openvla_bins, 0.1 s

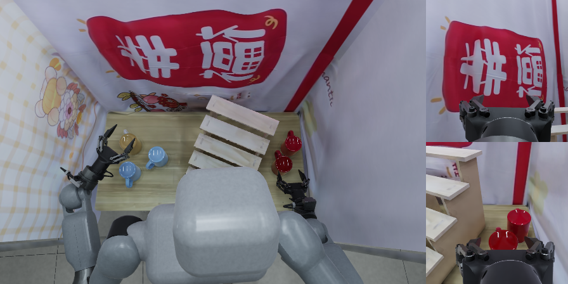R 323 126 1181, -5 -61 79, 100 -5 3, 88. L -320 -34 1004, 58 -81 3, 80 57 -17, 88. Camera 1331, 0 -30 -96

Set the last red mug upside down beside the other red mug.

128 129 128 128 128 128 255 128 128 128 128 128 128 255
